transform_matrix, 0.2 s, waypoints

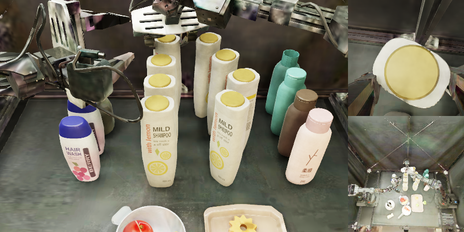R 365 16 204, 59 11 -80, 17 -99 -1, 52. L 177 74 317, 67 -73 -12, 20 2 98, 51. Camera -303 -12 577, 75 2 -66, 1 -100 -1
right matrix: 0.786 0.171 0.594 0.365 0.133 -0.985 0.107 0.016 0.604 -0.005 -0.797 0.204; gripper: 0.052
left matrix: 0.713 0.196 0.673 0.177 0.683 0.017 -0.730 0.074 -0.155 0.980 -0.122 0.317; gripper: 0.051

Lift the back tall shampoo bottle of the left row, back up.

right matrix: 0.772 0.257 0.582 0.365 0.203 -0.967 0.157 0.017 0.603 -0.003 -0.798 0.202
left matrix: 0.712 0.201 0.672 0.179 0.682 0.029 -0.731 0.072 -0.166 0.979 -0.116 0.321; gripper: 0.052
